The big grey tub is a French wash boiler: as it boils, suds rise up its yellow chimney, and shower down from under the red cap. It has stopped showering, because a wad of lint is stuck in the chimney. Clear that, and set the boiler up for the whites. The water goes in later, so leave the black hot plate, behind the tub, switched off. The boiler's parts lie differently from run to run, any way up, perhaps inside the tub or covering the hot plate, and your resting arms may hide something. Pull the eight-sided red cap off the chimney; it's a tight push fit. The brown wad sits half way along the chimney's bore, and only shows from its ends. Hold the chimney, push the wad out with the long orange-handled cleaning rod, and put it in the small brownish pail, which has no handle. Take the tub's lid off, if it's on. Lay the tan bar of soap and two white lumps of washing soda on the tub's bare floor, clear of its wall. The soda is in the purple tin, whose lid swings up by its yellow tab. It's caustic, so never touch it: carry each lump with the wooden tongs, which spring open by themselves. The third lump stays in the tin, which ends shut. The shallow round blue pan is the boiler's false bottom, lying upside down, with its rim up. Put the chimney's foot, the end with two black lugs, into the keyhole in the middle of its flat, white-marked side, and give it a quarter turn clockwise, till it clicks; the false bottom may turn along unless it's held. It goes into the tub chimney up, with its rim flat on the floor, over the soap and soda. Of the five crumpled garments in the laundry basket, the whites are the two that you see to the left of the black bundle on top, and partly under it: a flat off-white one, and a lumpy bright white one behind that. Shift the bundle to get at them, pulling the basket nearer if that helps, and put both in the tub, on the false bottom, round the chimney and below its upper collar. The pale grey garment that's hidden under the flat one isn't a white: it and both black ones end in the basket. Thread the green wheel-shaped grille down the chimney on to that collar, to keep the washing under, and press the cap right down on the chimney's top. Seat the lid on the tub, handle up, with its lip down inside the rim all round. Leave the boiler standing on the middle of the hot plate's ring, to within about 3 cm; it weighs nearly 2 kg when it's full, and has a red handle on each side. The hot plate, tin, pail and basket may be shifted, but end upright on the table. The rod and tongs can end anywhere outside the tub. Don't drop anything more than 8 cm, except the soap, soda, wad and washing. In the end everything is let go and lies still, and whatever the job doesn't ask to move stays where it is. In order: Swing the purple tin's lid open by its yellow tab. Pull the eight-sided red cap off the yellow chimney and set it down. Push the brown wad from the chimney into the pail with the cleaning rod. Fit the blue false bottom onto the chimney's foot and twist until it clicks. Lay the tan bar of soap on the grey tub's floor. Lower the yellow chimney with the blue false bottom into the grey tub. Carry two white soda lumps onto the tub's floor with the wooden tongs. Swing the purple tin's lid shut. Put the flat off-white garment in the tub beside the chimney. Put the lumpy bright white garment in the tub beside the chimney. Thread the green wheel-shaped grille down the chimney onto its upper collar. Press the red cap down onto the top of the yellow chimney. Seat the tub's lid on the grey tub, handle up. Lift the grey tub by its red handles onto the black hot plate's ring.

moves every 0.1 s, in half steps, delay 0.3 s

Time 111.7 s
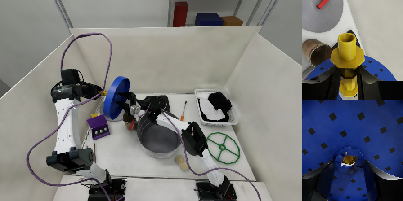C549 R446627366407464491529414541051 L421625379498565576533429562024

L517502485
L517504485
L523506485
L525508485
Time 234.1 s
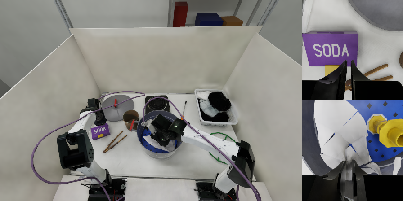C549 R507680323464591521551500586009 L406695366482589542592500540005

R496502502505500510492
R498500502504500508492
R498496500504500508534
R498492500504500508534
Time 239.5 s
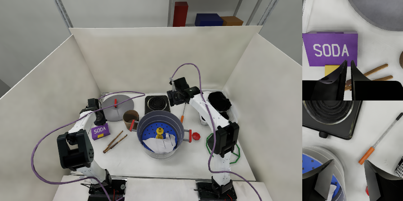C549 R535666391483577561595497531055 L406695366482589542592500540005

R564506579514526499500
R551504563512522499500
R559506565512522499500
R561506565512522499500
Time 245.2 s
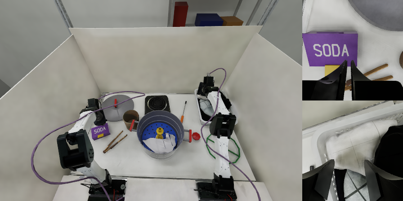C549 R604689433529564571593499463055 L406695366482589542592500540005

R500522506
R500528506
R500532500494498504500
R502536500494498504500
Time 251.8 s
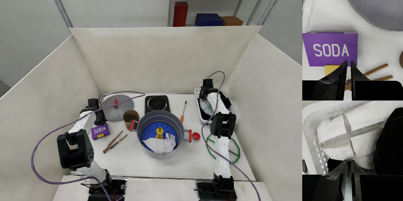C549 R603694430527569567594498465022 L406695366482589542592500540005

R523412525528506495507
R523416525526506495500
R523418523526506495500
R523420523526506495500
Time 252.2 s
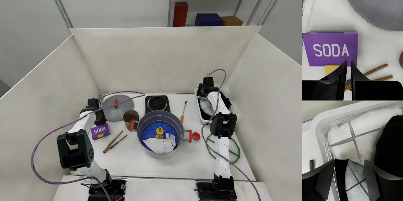C549 R602690431526567570594499465054 L406695366482589542592500540005

R523424523524506495500
R523426523524506495500
R523430521524506495500
R521434519522506495500
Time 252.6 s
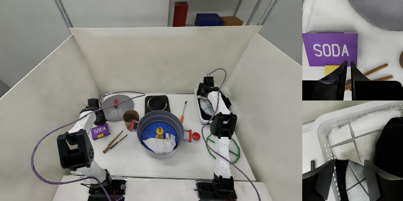C549 R602688431526566570594499465054 L406695366482589542592500540005

R515446515518504495500
R510472509510502497500
R506500504
R504520500
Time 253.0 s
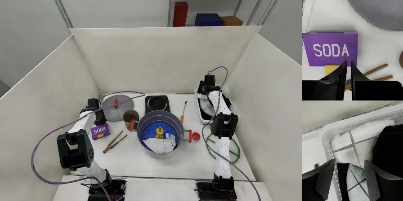C549 R603681433528560575593501464054 L406695366482589542592500540005

R504524498494500500500
R502524498
R500524498
R500524498
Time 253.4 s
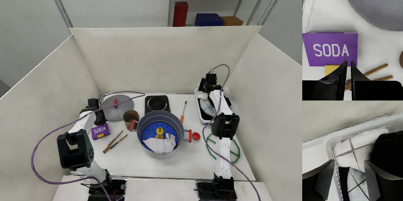C549 R604676434529556578593502464054 L406695366482589542592500540005

R498522498
R498522498
R498522498
R498522498
R498544498492508500493
R498562496490518501493
R498576494490524501495
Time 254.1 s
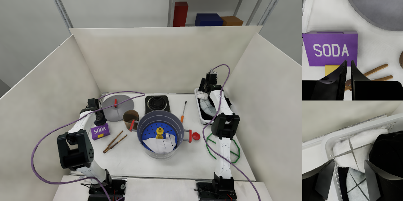C549 R604677434529556578593501464054 L406695366482589542592500540005

R500574494492528502500
R492548494496520502500
R486542497496516504500
R486538499498510504500
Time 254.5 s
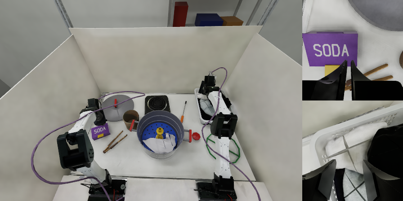C549 R607685434535559573590498457048 L406695366482589542592500540005

R488534499498508504500
R486532501498506504500
R486530501
R486536501
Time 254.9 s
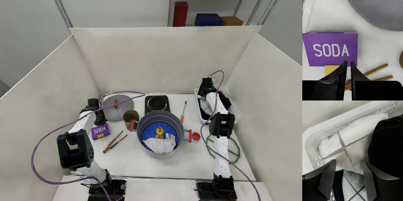C549 R607691433540561569587498451048 L406695366482589542592500540005

R486536501496502504500
R486542501496502504500
R486546501494502504500
R486550501494502504500
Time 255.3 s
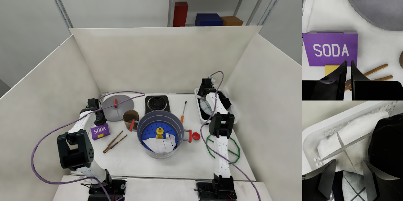C549 R607692434541561568587498450048 L406695366482589542592500540005

R484548501494502506500
R484548499494500506500
R484546499494500506500
R484548499492500506500
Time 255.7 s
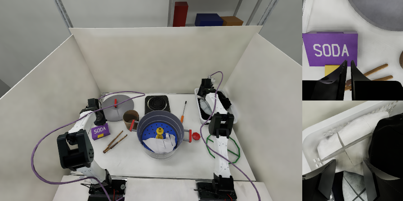C549 R607692434541560568586498450048 L406695366482589542592500540005

R484546499494500506500
R484546499494500506500
R484546495492500506500
R484546495492498506500
R486544493492498506500
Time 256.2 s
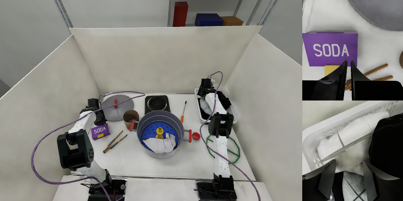C549 R607693434542560568586498449048 L406695366482589542592500540005

R486542493490496507500
R486542491490496507500
R485540489488496505500
R485542489488496505500
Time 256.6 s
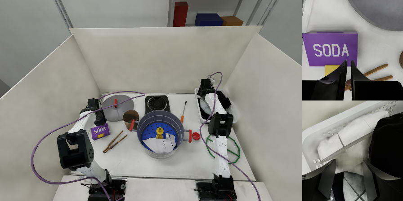C549 R607693435543559569585499448048 L406695366482589542592500540005

R485540489488496505500
R485540489488496505500
R485540489488496505500
R485542489488496505500
R485540489488496505500
R500500500500500500500
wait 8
R500502500500500500460
R500502500500500500460
R498502500500498502462
R492504500498496502489
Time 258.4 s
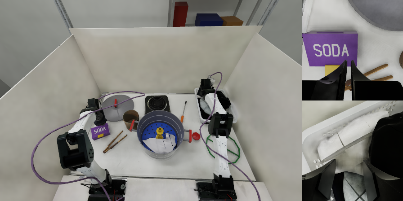C549 R608693435544558569585499447043 L406695366482589542592500540005

R492502498498496502489
R492502498498496502489
R492502498
R492502498
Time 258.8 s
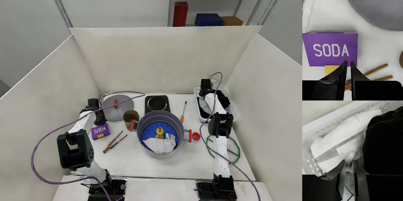C549 R608693435545558568584499446011 L406695366482589542592500540005

R492502498
R494502498
R494502498
R494502498
R494500498
R494500498
R494500498
R496500498
R496500498
R496500498
hold
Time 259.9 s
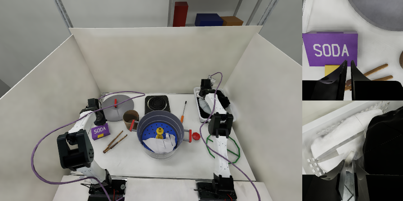C549 R608693435544558569585499447011 L406695366482589542592500540005

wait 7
R500486498500500500490
R500472498504500500490
R500458498
R502446498508502498490
R502434498510502497490
R504420498514504495490
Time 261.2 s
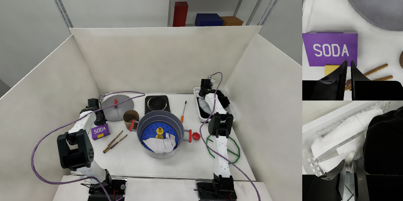C549 R608693435543558569585500448011 L406695366482589542592500540005

R504402496516504495490
R504382496520504495490
R506356492524504493490
R510358493524506491490
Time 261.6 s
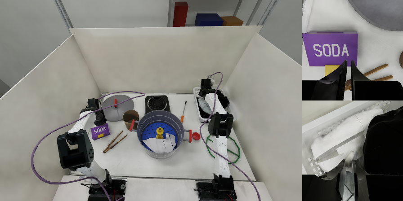C549 R607693435541559569586501449011 L406695366482589542592500540005

R512334491527508489490
R518342497529512488490
R522352499529512486490
R520330497533512486490
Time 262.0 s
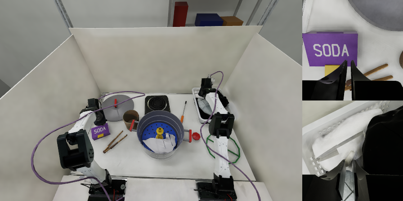C549 R604691434537561570588502452011 L406695366482589542592500540005

R522334499533512486490
R524336501535512486490
R526340505535514486490
R530346506535514486490
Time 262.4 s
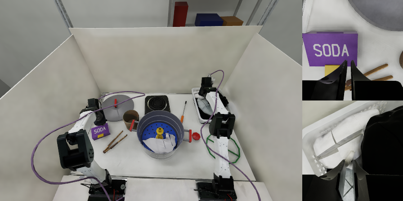C549 R603688432536562569588502452011 L406695366482589542592500540005

R531346510537514486490
R533346510537514486490
R531350510537514486490
R528334503537514486490
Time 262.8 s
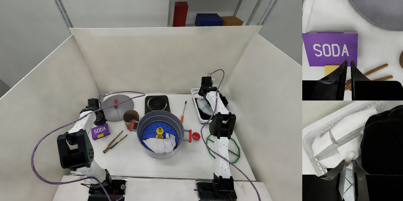C549 R602687431535563569588502453011 L406695366482589542592500540005

R526332495535514486490
R523350485529514486490
R523374479523514487490
R523396473517512487490
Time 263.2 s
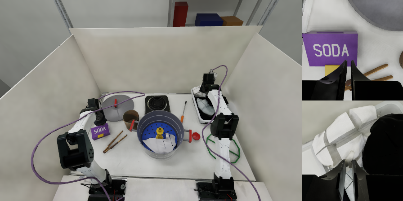C549 R602673431537555575588504454011 L406695366482589542592500540005

R523422475511512489490
R521442477508512492490
R519464481504510492490
R517480485502510494490
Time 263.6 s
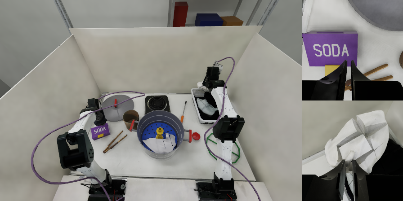C549 R601652429539544581588507453011 L406695366482589542592500540005

R517490489500508494490
R520494491500510496490
R524502493498510496490
R524506493498510496490
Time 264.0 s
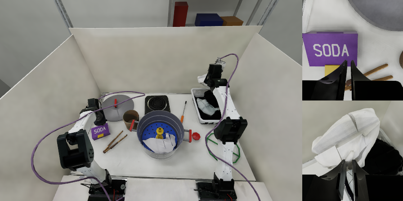C549 R601645426541540582588507453011 L406695366482589542592500540005

R524506495498510496490
R522504495498510496490
R520504497498508496490
R518504497500506498490
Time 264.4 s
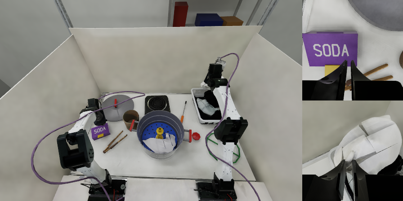C549 R601644426541540582588507453011 L406695366482589542592500540005

R514504499
R510504501
R504504502
R500502502
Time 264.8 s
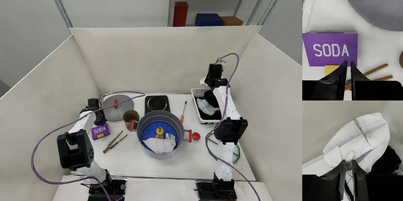C549 R602644425544540581587505450011 L406695366482589542592500540005

hold
R500496502
R500492502
R500492502
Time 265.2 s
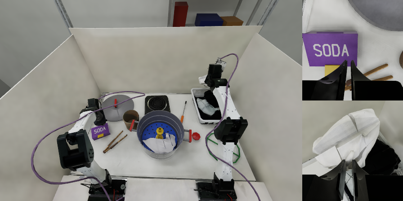C549 R602645425544540580586505450011 L406695366482589542592500540005

R500492502
R498494502
hold
hold
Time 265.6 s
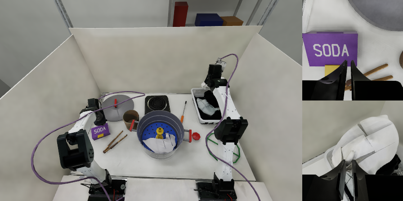C549 R603645425544540580586505450011 L406695366482589542592500540005

hold
hold
hold
hold
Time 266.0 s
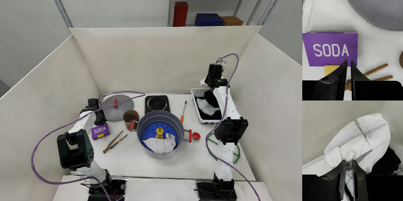C549 R603644425544539581586506450011 L406695366482589542592500540005

hold
hold
hold
hold
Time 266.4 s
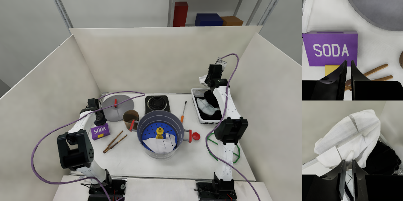C549 R603644425544539581587506450011 L406695366482589542592500540005

hold
hold
R500506500
R500506500
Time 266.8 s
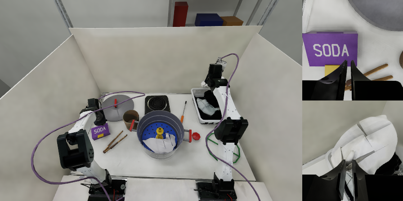C549 R602644426544539581587506450011 L406695366482589542592500540005

R500508498
R500508500
R500508500
R502508500
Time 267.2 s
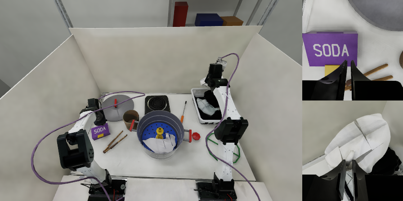C549 R602644425544539581587506450011 L406695366482589542592500540005

R502508500
R502508500
R500508500
R500506500
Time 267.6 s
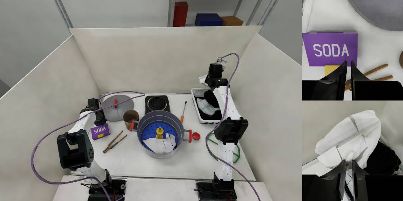C549 R602644425544539581587506450010 L406695366482589542592500540005

R500506500
R500506500
R500506500
R500506500
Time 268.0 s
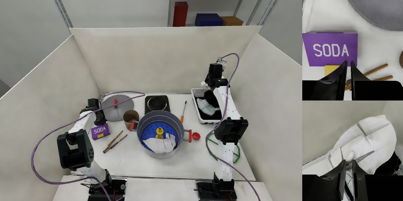C549 R602644425544539581587506450010 L406695366482589542592500540005

R500506500
R502506500
R502506500
R500506500
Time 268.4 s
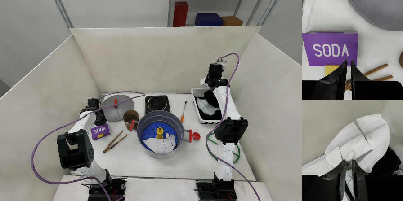C549 R602644425544539581587506450010 L406695366482589542592500540005

R500506500
R500504500
hold
hold
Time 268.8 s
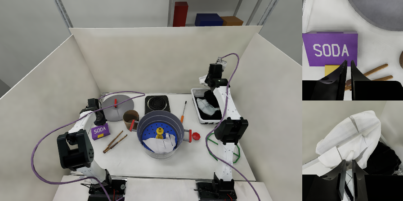C549 R602644425544539581587506450010 L406695366482589542592500540005

hold
hold
hold
hold
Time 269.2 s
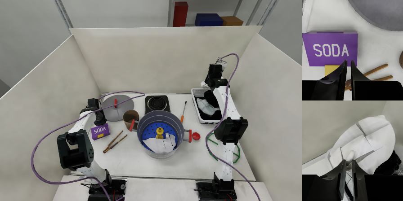C549 R602644425544540581587506450010 L406695366482589542592500540005

hold
hold
hold
hold
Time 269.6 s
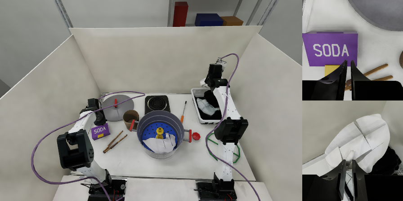C549 R602644425544540581587506450010 L406695366482589542592500540005

hold
hold
hold
hold
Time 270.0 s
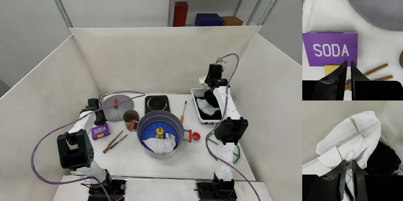C549 R603644425544540581587506450010 L406695366482589542592500540005

hold
hold
hold
hold
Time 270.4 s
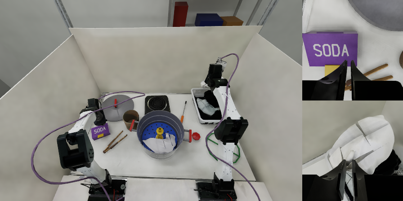C549 R603644425544539581587506450010 L406695366482589542592500540005

hold
hold
hold
hold
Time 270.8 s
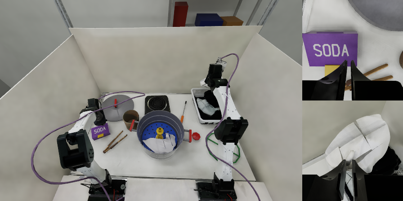C549 R603644425544539581587506450010 L406695366482589542592500540005

hold
hold
hold
hold
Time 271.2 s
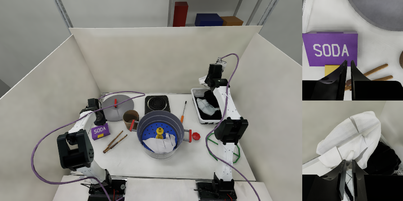C549 R603644425544539581587506450010 L406695366482589542592500540005

hold
hold
hold
hold
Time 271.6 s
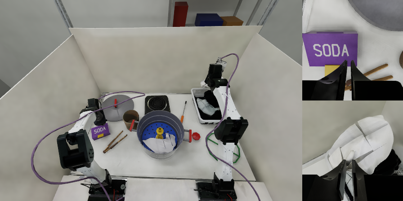C549 R603644425544539581587506450010 L406695366482589542592500540005

hold
hold
hold
hold
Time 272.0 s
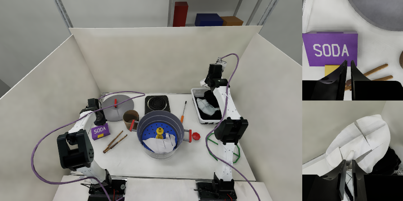C549 R603644425544539581587506450009 L406695366482589542592500540005

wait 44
R485498487498490494492
R471496473497478490492
R458492458497468484492
R449462451503460484492
R442430453511454483492
R434424457515452483492
R432438457511450481492
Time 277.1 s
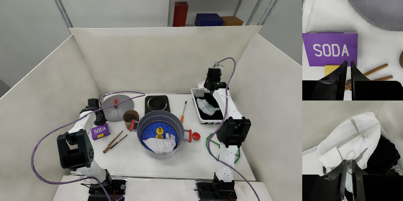C549 R601652421540545580590498456009 L406695366482589542592500540005

R430458458507450482492
R428472460503448480492
R430478458501450482492
R430478456501450482492
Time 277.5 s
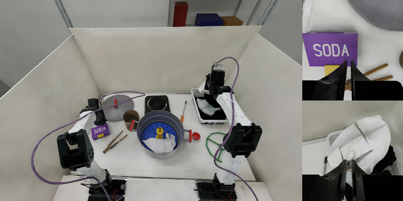C549 R595645413527540588596493474008 L406695366482589542592500540005

R432474453503452482492
R433474451503452482492
R431476451503450482492
R431478451503450482492
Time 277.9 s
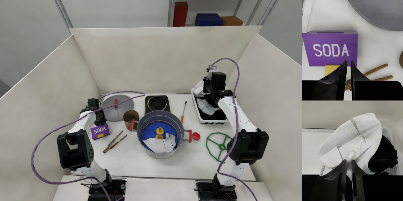C549 R587644407511541591599485494008 L406695366482589542592500540005

R431486449501450482492
R431492445499450482493
R431496443497450482493
R433500439495450482493
